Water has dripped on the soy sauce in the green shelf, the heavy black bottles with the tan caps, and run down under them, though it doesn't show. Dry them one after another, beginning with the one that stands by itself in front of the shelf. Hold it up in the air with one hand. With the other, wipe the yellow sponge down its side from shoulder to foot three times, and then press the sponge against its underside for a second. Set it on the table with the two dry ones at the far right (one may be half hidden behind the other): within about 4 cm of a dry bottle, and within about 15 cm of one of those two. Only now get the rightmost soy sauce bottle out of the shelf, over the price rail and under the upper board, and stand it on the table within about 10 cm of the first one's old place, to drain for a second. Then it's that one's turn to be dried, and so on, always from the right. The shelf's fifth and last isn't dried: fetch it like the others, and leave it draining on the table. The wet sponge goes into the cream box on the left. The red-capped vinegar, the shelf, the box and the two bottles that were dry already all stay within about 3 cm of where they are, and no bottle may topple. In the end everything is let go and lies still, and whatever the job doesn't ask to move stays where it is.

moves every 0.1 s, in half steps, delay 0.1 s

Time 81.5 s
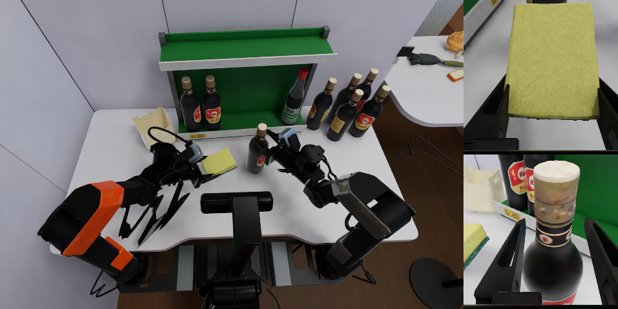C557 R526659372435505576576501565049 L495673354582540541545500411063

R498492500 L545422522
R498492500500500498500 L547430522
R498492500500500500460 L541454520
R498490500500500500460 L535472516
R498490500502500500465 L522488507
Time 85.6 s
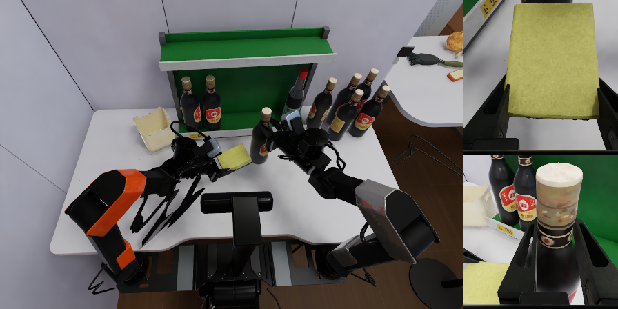C557 R527643373444509582582500557028 L505669359582540541545499411063

R503412488521504515490 L523384513
R502410490521504515490 L533440518
R501410488521502517490 L523516511
R501410488523502517490 L512560507
R501410488523502515490 L502598502
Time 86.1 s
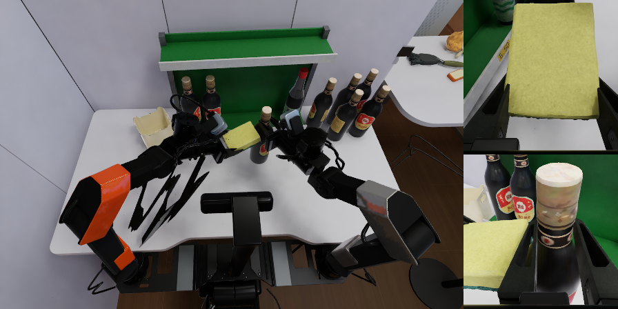C557 R528642373447510585585500553028 L510656362583536542545501411063

R499408486523500517490 L502626500
R495402484523500519490 L502648500494500506490
R495398484523500519490 L502644500494500506490
R495400484523498519490 L502612498
R495402482523498519490 L500588496
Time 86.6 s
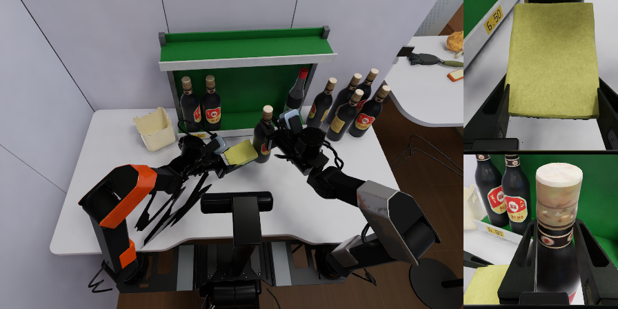C557 R529642374451511587587499549028 L511684363582538542545501411063

R495402484523500519490 L479520485
R497402484523500519490 L455468474
R499406484521500519490 L463384480
R505410488521504517490 L478334495506500496490
R505412488521504517490 L500316504506500494490
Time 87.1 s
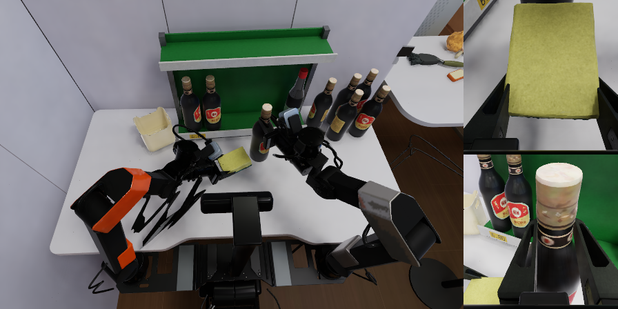C557 R528639373453509588588500547028 L505675358582542540545499411063

R503412488521502517490 L510320508506500494490
R501412488519502517490 L523384515504500496490
R503414488519502517490 L533442520
R503412486521502517490 L525520513
R503412488521502517490 L512560507
